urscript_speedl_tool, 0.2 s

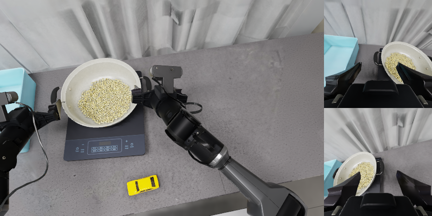R -28 546 320, -30 58 76, 94 30 15, 99. L -357 554 265, -5 57 82, 98 -12 15, 98. Camera 754, 0 90 43, 100 0 0

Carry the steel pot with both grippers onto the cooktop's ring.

speedl(in_tool([0.003, -0.001, -0.003, 0.01, 0.00, 0.02]), a=5) # right
rq_move(1) # right
speedl(in_tool([-0.002, 0.001, -0.001, 0.00, 0.00, 0.00]), a=5) # left
rq_move(1) # left
